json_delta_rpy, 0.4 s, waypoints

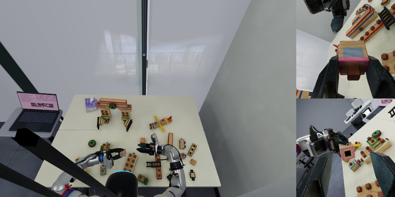R 301 -46 192, 14 99 2, 76 -10 -64, 49. L 284 53 162, 29 -94 -18, -53 0 -85, 31. Camera -62 -68 1000, 68 -4 -73, -3 -100 2

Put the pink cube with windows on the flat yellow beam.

{"right": {"position": {"x": -0.7, "y": 1.1, "z": 2.5}, "rotation": {"roll": 0.1, "pitch": -0.2, "yaw": 0.3}, "grip": 0.61}, "left": {"position": {"x": -13.2, "y": 71.9, "z": -46.2}, "rotation": {"roll": 30.7, "pitch": -2.7, "yaw": -4.1}, "grip": 0.00}}
